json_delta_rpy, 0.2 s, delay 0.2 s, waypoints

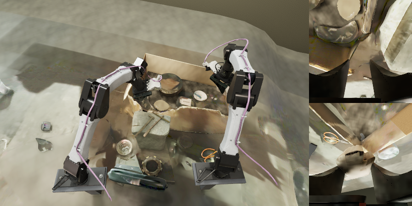R 426 -426 334, 6 2 -100, 69 -72 3, 55. L 430 41 279, 6 -36 -93, -100 -2 -6, 47. Camera -197 -6 1133, 56 -3 -83, -5 -100 0

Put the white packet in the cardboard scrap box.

{"right": {"position": {"x": 53.0, "y": -1.7, "z": -118.3}, "rotation": {"roll": -0.3, "pitch": 1.9, "yaw": -12.8}, "grip": 0.18}, "left": {"position": {"x": -37.3, "y": 134.4, "z": 17.3}, "rotation": {"roll": 7.7, "pitch": 5.7, "yaw": 24.0}, "grip": 0.63}}
